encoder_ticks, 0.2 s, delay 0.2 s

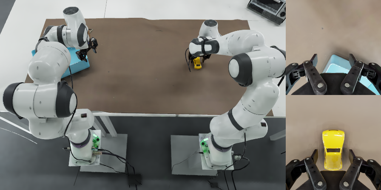R joints 0 11 9 -128 -5 139 9, 530 -314 18, -2 -2 -100, 8 -100 1, 74. L joints 11 -21 -18 -138 -8 119 127, 438 373 177, 0 0 -100, -82 58 0, 76. Camera -285 21 1152, 44 2 -90, 3 -100 -1
2046,2175,2147,592,1991,3626,2155,74,2170,1809,1844,479,1953,3403,3489,76

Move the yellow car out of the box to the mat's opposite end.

2034,2077,2148,615,2034,3521,2107,84,2170,1809,1844,479,1953,3403,3489,76
